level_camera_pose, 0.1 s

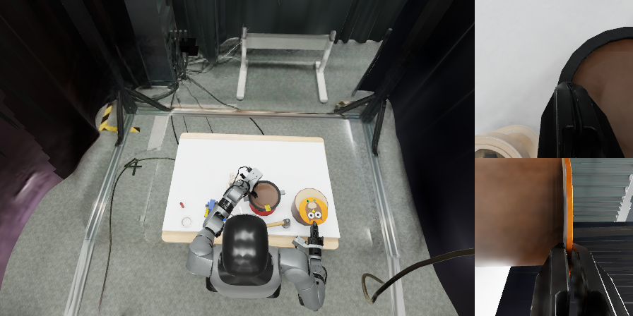R 323 1107 318, 10 -3 99, 1 -100 -3, 4. L 84 1098 502, 51 70 49, 68 2 -74, 0. Camera 1224, 0 87 50, 100 0 0
R581777329510497599501400497004 L521775376551570549568502426000

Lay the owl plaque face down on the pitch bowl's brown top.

R581773330511499599501400499000 L520774374551572548568501427000
